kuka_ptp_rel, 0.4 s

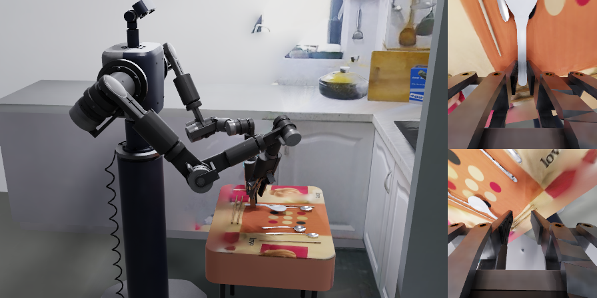R joints -47 90 73 -71 36 119 78, 466 -108 142, -24 29 -92, -76 -65 0, 32. L joints -116 -105 151 -79 -13 102 -50, 452 52 25, 7 -1 -100, -26 -97 -1, 14. Camera 521 -1772 926, -10 93 -34, 99 11 0

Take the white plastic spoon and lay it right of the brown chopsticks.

R: GRIP(33.4)
L: PTP_REL {A1 -1.53, A2 -0.48, A3 -0.77, A4 -3.23, A5 -1.11, A6 4.29, A7 -0.56}
L: GRIP(0.0)
